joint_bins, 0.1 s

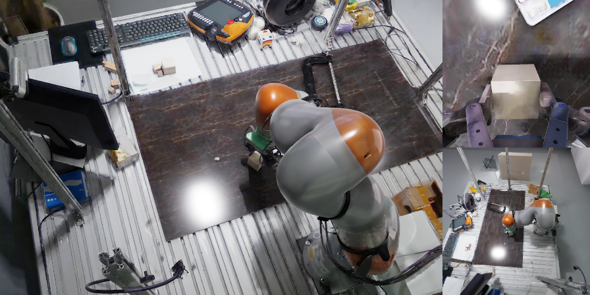R joints 56 34 -48 -115 36 46 48, 410 123 52, 1 0 -100, -86 -51 -1, 51. Camera -88 536 1349, 40 -20 -89, -32 -94 7

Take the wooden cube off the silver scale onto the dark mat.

127 129 129 128 129 127 127 34
